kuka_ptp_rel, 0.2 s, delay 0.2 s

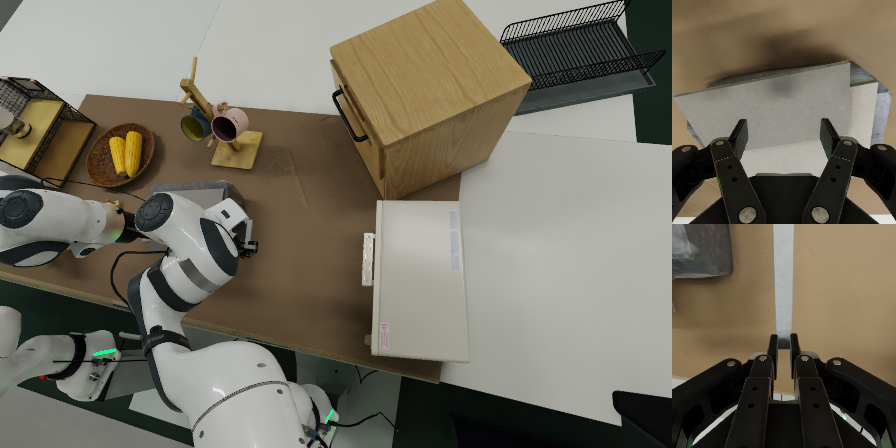R joints 74 -34 -44 -140 -25 115 37, 382 -198 171, 6 2 -100, 17 -99 -1, 14. L joints -78 -13 30 -127 16 121 127, 393 47 181, 18 1 -98, 1 100 1, 70. Camera 255 -583 921, 30 20 -93, 20 -97 -15

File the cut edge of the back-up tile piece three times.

R: PTP_REL {A1 -0.35, A2 -1.14, A3 2.39, A4 -2.51, A5 -1.07, A6 1.82, A7 3.08}
R: GRIP(0.0)
L: PTP_REL {A1 0.70, A2 2.19, A3 0.73, A4 -0.17, A5 -3.03, A6 1.01, A7 0.75}
L: GRIP(70.4)
